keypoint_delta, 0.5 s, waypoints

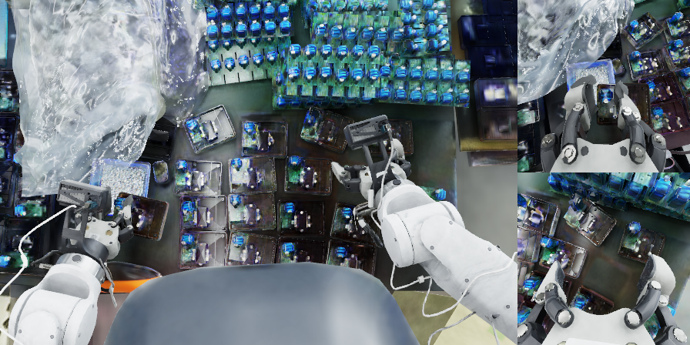R 192 909 200, -18 75 64, 96 -1 29, 110. L -249 884 114, 17 60 78, 98 0 -21, 24. Camera 1010, 0 98 18, 100 0 0

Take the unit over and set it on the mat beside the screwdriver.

R544521518528494543548496478 L422514457438504510484504492
